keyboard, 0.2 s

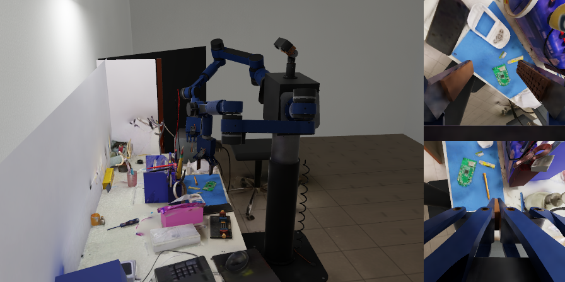R -111 770 1966, -7 90 -43, -100 -5 4, 0. L -35 776 1701, -6 99 9, -79 -10 60, 67. Camera 918, 0 34 94, 100 0 0

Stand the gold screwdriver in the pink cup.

R> d3 f3 s2 l1 L> z2
